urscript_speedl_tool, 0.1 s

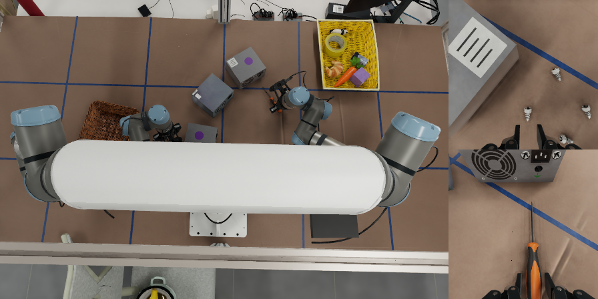R 281 1606 638, -13 97 22, 85 -1 53, 38. L -247 1577 468, 0 100 0, -88 -1 -47, 27. Camera 1627, 1 97 25, 100 -1 0

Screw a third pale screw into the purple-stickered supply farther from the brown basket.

speedl(in_tool([0.003, 0.004, 0.016, 0.00, 0.00, 0.00]), a=5) # right
rq_move(145) # right
speedl(in_tool([0.024, 0.001, 0.072, 0.00, 0.00, 0.10]), a=5) # left
rq_move(177) # left
